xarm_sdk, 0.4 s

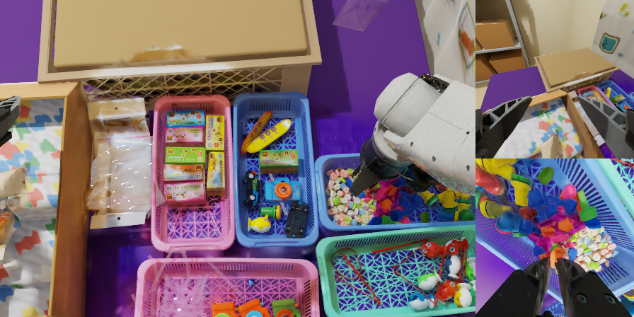R 487 -230 27, 8 7 -99, -77 64 -1, 11. L 462 309 288, 78 -21 -59, -24 -97 2, 79. Camera 95 -35 948, 41 2 -91, 5 -100 0
right.set_servo_cartesian([487.0, -230.2, 27.3, -179.4, 6.0, -129.6])
right.set_gripper_position(120)
left.set_servo_cartesian([462.4, 309.5, 287.6, 178.1, -54.2, -12.5])
left.set_gripper_position(850)

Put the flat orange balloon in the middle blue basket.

right.set_servo_cartesian([483.3, -227.6, 37.9, -179.6, 5.9, -129.6])
right.set_gripper_position(22)
